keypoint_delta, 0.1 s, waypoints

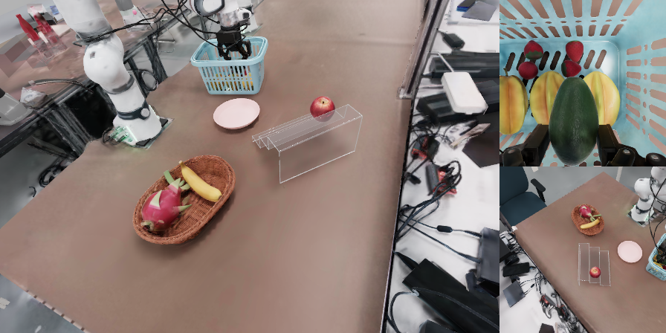R -140 584 1146, 0 100 0, 97 0 -25, 51. Camera 706, -11 73 67, 99 15 0

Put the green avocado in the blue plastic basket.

R500511500538501490462500510
